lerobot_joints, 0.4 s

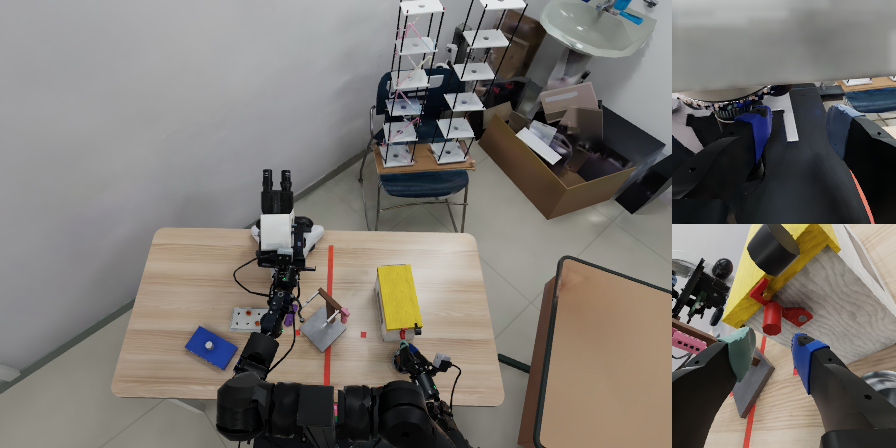R joints -33 40 -10 79 71 36 30, 226 -227 133, 93 31 -18, 9 -69 -72, 25. L joints -33 -10 24 57 -21 14 -7, 501 125 220, 99 -5 -9, -5 -100 0, 36. Camera -104 -26 1325, 52 1 -85, 3 -100 1
{"right_j1.pos": -33.5, "right_j2.pos": 40.4, "right_j3.pos": -10.2, "right_j4.pos": 79.3, "right_j5.pos": 71.1, "right_j6.pos": 35.7, "right_j7.pos": 29.8, "right_grip.pos": 25, "left_j1.pos": -32.5, "left_j2.pos": -9.9, "left_j3.pos": 24.4, "left_j4.pos": 57.2, "left_j5.pos": -21.2, "left_j6.pos": 14.0, "left_j7.pos": -6.6, "left_grip.pos": 36}

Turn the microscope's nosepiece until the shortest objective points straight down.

{"right_j1.pos": -33.5, "right_j2.pos": 40.4, "right_j3.pos": -10.2, "right_j4.pos": 79.3, "right_j5.pos": 71.1, "right_j6.pos": 35.7, "right_j7.pos": 29.8, "right_grip.pos": 26, "left_j1.pos": -33.6, "left_j2.pos": -11.1, "left_j3.pos": 22.2, "left_j4.pos": 55.2, "left_j5.pos": -21.9, "left_j6.pos": 14.4, "left_j7.pos": -7.1, "left_grip.pos": 36}
